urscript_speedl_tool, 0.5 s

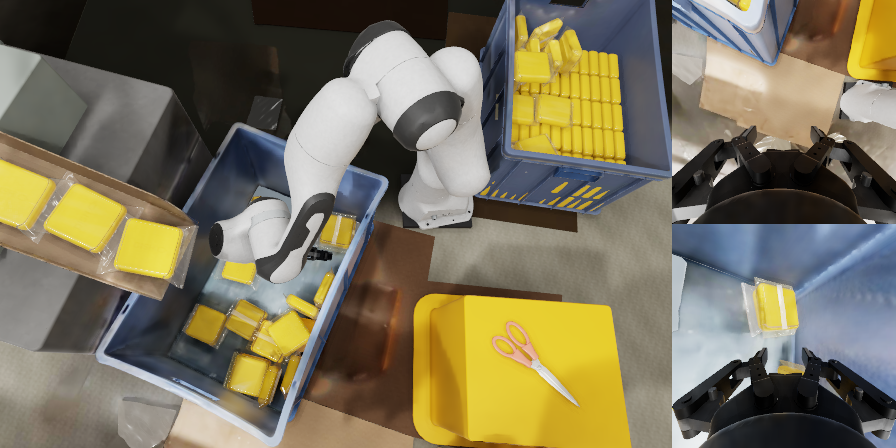R -46 1060 285, 62 78 11, 77 -57 -30, 55. L -74 842 -290, 0 100 0, 100 0 -1, 85. Camera 1152, 0 94 33, 100 0 0

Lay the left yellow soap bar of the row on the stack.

speedl(in_tool([-0.118, 0.062, -0.064, 0.09, -0.11, 0.18]), a=5) # right
rq_move(89) # right
speedl(in_tool([0.000, 0.000, 0.000, 0.00, 0.00, 0.00]), a=5) # left
rq_move(0) # left
